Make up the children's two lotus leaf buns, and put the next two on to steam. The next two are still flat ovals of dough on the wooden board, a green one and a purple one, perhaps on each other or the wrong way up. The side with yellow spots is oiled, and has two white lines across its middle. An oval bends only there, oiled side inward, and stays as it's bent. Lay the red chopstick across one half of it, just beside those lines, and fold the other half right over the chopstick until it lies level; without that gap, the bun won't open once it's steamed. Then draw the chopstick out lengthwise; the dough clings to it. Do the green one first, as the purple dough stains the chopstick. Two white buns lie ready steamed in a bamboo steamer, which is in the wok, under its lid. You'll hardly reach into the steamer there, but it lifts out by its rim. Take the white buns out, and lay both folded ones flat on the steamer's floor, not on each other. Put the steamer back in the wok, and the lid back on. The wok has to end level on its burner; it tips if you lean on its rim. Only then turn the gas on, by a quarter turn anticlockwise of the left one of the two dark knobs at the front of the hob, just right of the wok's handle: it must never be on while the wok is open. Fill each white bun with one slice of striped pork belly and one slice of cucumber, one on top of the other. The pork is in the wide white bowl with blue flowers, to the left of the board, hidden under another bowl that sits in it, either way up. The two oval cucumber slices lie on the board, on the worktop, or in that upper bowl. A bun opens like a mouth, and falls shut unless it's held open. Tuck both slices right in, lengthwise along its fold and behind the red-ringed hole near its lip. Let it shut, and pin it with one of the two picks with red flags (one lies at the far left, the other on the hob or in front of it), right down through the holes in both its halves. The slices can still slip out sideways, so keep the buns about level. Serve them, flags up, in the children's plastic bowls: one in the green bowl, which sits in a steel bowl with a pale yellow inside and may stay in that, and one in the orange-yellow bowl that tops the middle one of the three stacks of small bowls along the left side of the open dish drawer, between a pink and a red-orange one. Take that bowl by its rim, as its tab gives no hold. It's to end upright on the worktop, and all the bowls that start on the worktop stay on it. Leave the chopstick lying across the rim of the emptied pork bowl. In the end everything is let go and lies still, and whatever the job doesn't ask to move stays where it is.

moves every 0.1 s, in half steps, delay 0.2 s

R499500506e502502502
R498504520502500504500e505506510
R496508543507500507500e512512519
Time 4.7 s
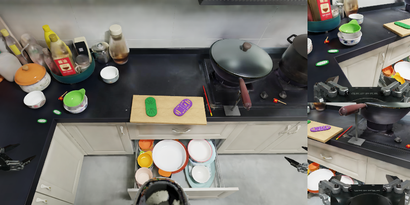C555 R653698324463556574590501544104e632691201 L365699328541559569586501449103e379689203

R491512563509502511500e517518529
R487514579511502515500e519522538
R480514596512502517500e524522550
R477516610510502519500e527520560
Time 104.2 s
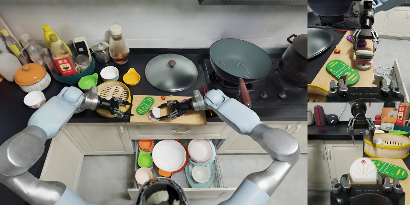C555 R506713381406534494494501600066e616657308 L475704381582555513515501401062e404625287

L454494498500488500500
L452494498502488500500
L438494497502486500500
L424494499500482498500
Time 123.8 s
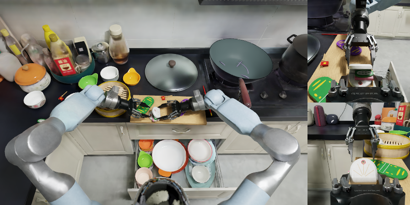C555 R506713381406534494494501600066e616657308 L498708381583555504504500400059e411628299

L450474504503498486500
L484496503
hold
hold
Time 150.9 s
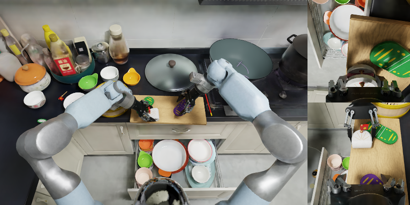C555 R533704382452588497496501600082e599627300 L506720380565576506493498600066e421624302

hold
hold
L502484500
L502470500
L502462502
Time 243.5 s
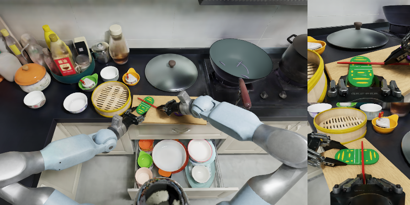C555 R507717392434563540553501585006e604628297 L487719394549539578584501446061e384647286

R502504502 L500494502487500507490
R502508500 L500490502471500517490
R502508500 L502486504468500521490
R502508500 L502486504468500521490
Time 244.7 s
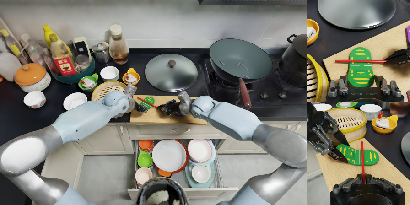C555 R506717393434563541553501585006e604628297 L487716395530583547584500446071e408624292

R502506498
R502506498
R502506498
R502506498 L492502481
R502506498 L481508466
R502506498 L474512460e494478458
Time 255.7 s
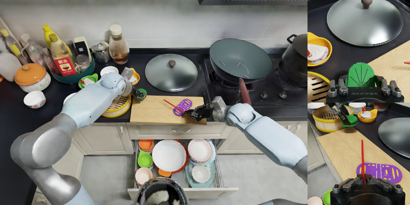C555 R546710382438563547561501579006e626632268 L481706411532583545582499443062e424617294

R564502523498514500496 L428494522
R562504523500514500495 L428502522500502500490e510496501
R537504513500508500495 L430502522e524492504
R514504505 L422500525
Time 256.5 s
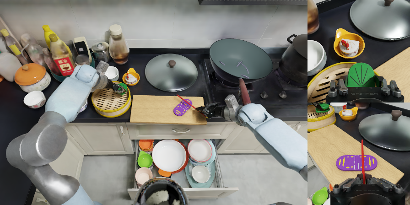C555 R559710386443563552568501573006e628635265 L454705419533583545581500441062e423618295

L480546504
L498546500
L500544498
L500528498
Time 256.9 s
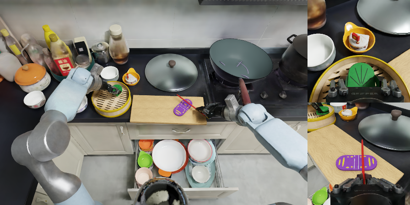C555 R559710387443563552568501573006e628635265 L449713420533583545581500441062e424620298

L500516500e513500507
L500508502500502500515e514498505
L498506500500502502515
L496502502500500502513
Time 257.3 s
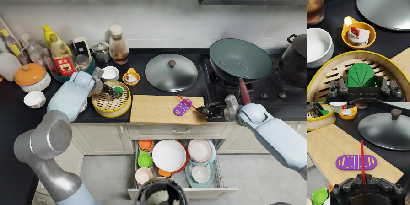C555 R559710387443563552568501573006e628635265 L449716420533583545581499441062e424620299

L496502502500500500506
hold
L498504500
L498504500
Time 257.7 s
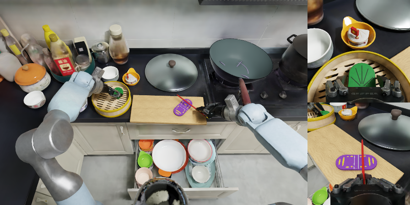C555 R559710387443563552568501573006e628635265 L449716420534583545581499441075e425620299

L498504500
L498504500
L498504500
L498504500
L498504500
L498480498
L498460496
L496448500
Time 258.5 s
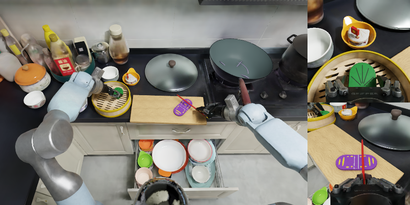C555 R559710387443563552568501573006e628635265 L449716420534583544581499441075e425620299

L498466502
L498476500
L500478498e520488494
L500472500e521486492
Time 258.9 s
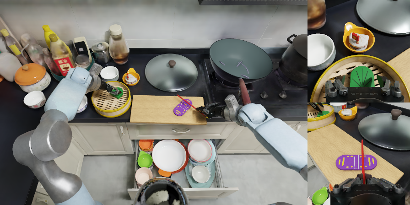C555 R559710387443563552568501573006e628635265 L448709419534583544581499441075e426618297

L498476500
L498482500
L500484500
L500484500
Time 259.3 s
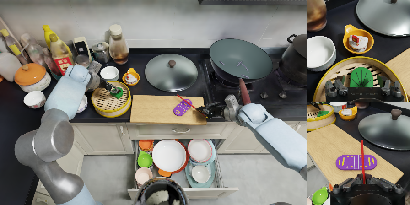C555 R559710387443563552568501573006e628635265 L448706419534583545581499441075e428617296

L500484500
L500486500
L500488500
L500492500e514494499
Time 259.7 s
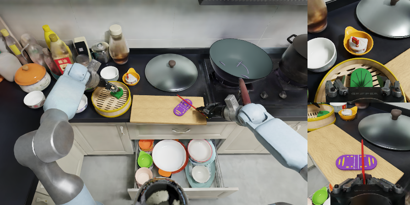C555 R559710387443563552568501573006e628635265 L448703419534583545581499441075e428616296

L500496500e514494499
hold
L500496500
L502496500
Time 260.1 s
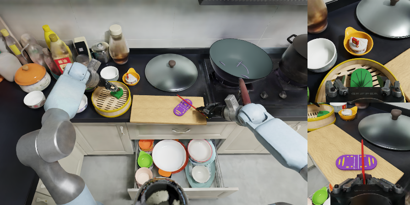C555 R559710387443563552568501573006e628635265 L448703419533583545581499441075e430616296

L502496500
hold
hold
hold
hold
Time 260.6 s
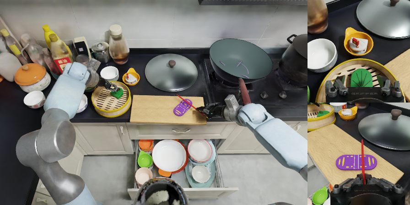C555 R559710387443563552568501573006e628635265 L448702419533583545581499441075e430615295

L529502489504502498500
L556504477509502493500
L571508466509504491500
L546508474504504496500
L544508476504502496500
L556504477509502493500
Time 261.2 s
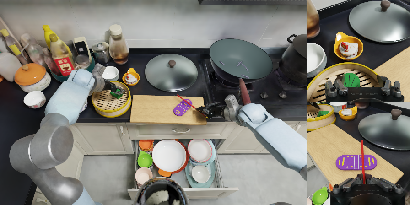C555 R559710387443563552568501573006e628635265 L458703415538579549580499439075e429612290

L573508466509504491500e473494472
L544508476504502496500e469502485
L548506476503504494500
L558504475509504493500
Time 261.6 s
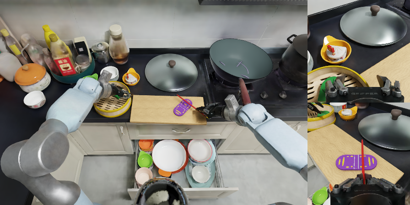C555 R559710387443563552568501573006e628635265 L470704410542574553579499439075e427611285

L571510466509504491500
L544508476504502496500
L544508476504504496500e483504493
L556504477509504493500e479504494
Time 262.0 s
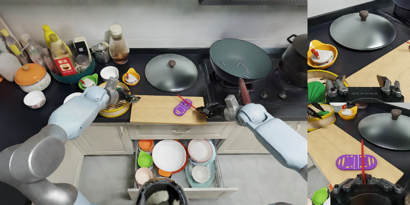C555 R559710387443563552568501573006e628635265 L479705406546569556578499437075e425611283

L573508466509504491500
L546508476504502496500
L546508476506504495500
L556504475509502493500
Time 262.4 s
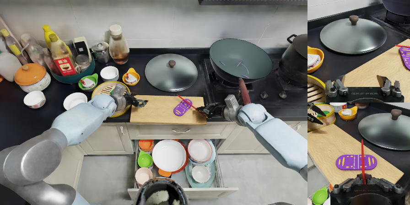C555 R559710387443563552568501573006e628635265 L490706402550564559577499436075e424611283

L571512464507504491500
L544508476504504496500e491508507
L544510476504504496500e489510511
L556506475509502493500
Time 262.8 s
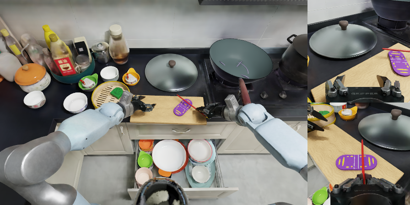C555 R559710387443563552568501573006e628635265 L501706397554557562576500435075e425611284

L573514464509504491500
L546514474504504496500
L544512476504504496500
L556506477507502493500e500514526
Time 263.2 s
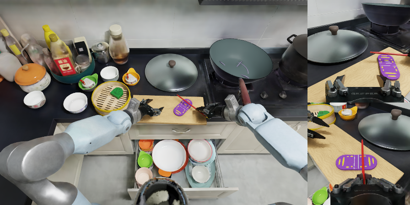C555 R559710387443563552568501573006e628635265 L511707393557552564575500433075e425612286

L567514466505504494500e501516532
L546510474504504496500
L536508481504504496500
L535506485506502495500
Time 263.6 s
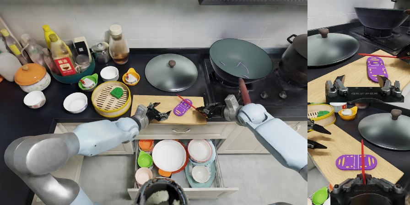C555 R559710387443563552568501573006e628635265 L521708389560546566574500433075e426614290

L534508481
L529506483502502498500e494516521
L523502490504502498500e486518521
L519506490
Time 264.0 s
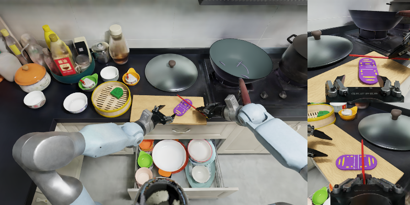C555 R559710387443563552568501573006e628635265 L527708386561542567573501432075e428614293

L517504490502502498500
L513502493
L512504495e489512513
L512502495502502498500e487514513
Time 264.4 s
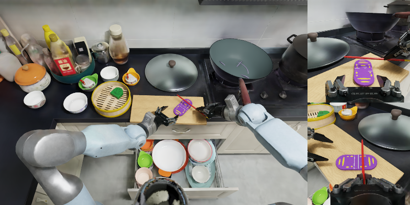C555 R559710387443563552568501573006e628635265 L530709385562540567573501431075e427617296

L512502495
L508502495
L506500497
Le493506507
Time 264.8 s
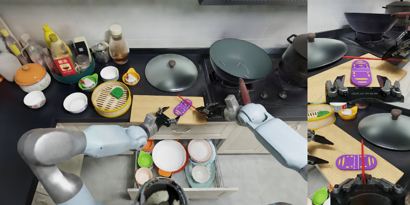C555 R559710387443563552568501573006e628635265 L532709384563539567572501431075e427618297

Le493506507
hold
hold
hold
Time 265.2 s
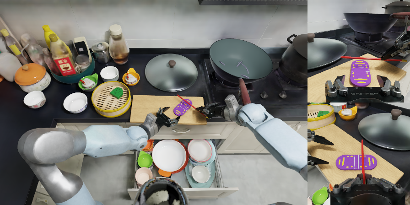C555 R559710387443563552568501573006e628635265 L532709384563539567572501431075e427619299

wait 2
R502514498498500496496 L516520517
R503530494494500495496 L531540533
R503534494493500493496 L533544533
R504528498 L527534530e512540549
R502522500 L525530530e502544546
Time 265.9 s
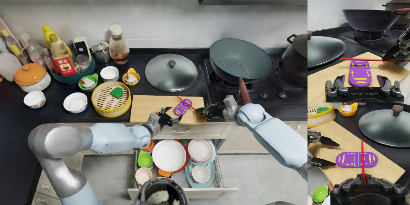C555 R559714386445567550568502573006e628634266 L537715388563540567572501431075e430623305

R500512500 L514518519500500498460
R500506500 L506506505500500500460
L502498500500500500460
L502498500500500500460
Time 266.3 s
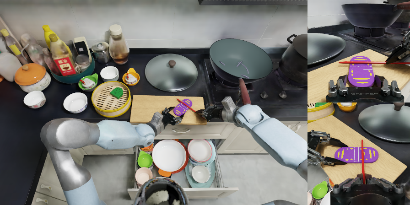C555 R560717386446567550568501573006e627634267 L539719392563539567572501431061e432628311

L500498502500500500460
L500498502500500500460
R500504500 L502494502489500511490
R500506498 L502490502476500522490
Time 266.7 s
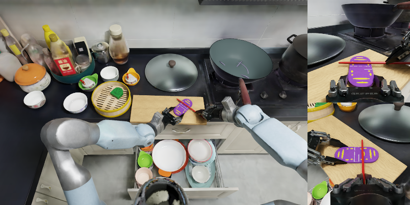C555 R560717386446567550568501573006e627634267 L540719392563542566572501431062e432626309

R500504498 L502486502472500527490
R500504498 L502484504474500526490e503490490
R500504498 L505484506474500526490e504502504
R502504498 L507484507472500523490
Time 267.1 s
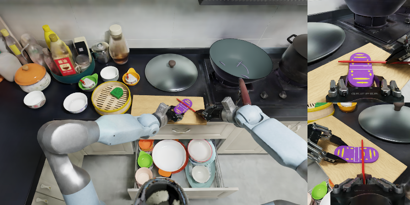C555 R559717386445567550568501573006e627634267 L539718392552565555572501430062e435622306

L509482509472500525490
L509482511474498524490
L509484511487498513515e526510518
L507486511498500502515e495514514
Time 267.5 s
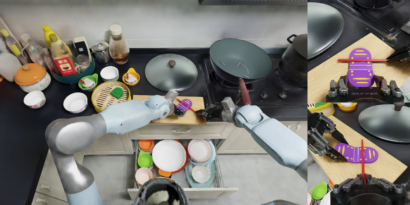C555 R559717386445567550568501573006e627634267 L539717391539582541572500431062e439622307

L505492506500500496513
L502498500500500498506
hold
hold
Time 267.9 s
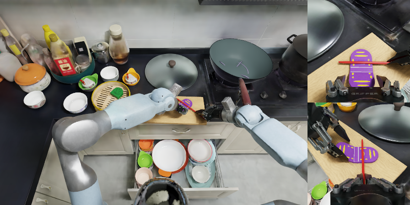C555 R560717386446567550568501573006e627634267 L540716393539583540572500431074e441623309

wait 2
L488506483
L473510468
L465512465502500500500
L467514467e453504488
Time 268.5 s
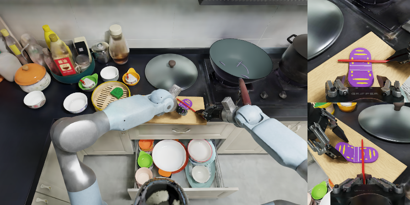C555 R560717386446567550568501573006e627634267 L538717390539583540572500431075e438623308

L478512476e464508497
L493506485
L499502494500500498460
L498500500502500498460
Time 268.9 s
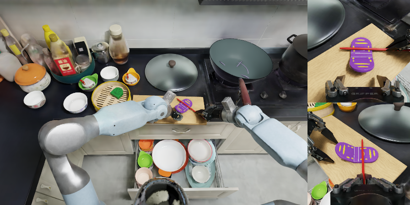C555 R560717386446567550568501573006e627634267 L533718385539582541572500431075e432623306

L498500500502500500465
L500502498500500502483
L500500500500500500493
hold
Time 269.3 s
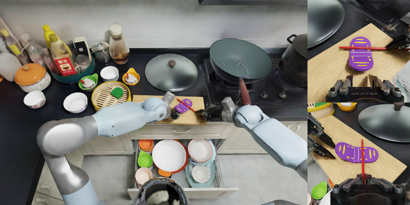C555 R560717386445567550568501573006e627634267 L533719385540582541572500431033e431623306

hold
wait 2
L516492517504500498500
L529484532506500495500
L533476535505500494500
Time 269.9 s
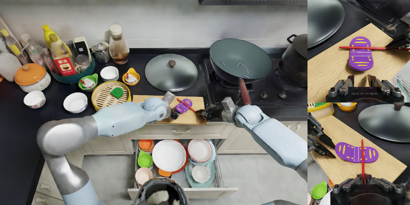C555 R560717386445567550568501573006e627634267 L534718386540581542572500431032e432624307

L531470537507500493500
L531468537508500495500
L533470535506500495500
L535476537505500494500e514522525
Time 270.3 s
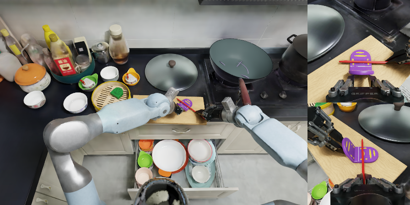C555 R560717386446567550568501573006e627634267 L541712394544577546572500431032e436626310

L536484541505500494500e513528529
L520496524
L518506519
L520512520
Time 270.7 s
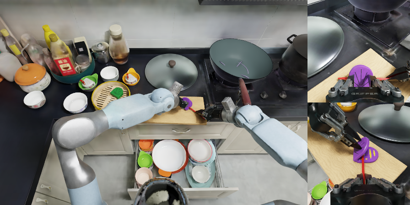C555 R560717386446567550568501573006e627634267 L547709400546574548572500431032e439628313

L520516520
L511510515
L505514510e499520516
L503518506e495522516
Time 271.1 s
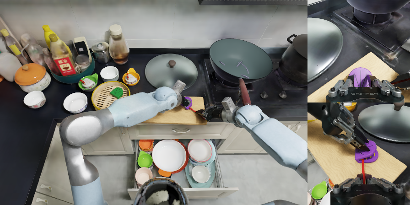C555 R560717386446567550568501573006e627634267 L550711403547574548572500430032e441631316

L502518502
L502512502
L500506502
L500506502
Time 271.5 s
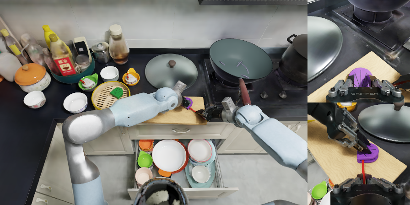C555 R560717386446567550568501573006e627634267 L551714404547574548572500430032e441633318

L498504500
L498500500
L498494500
L498490500
L500488502
L500492502500498500540
